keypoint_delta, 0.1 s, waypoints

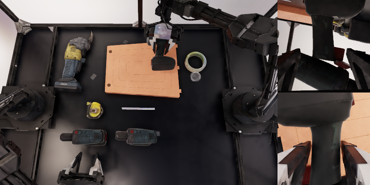R 82 709 376, -6 86 -50, -98 3 17, 38. L -193 716 -42, 9 45 89, -98 19 0, 60. Camera 819, -1 96 27, 100 1 0

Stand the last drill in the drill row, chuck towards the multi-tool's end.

R501478498460505512533501500 L499500500496499500505498499
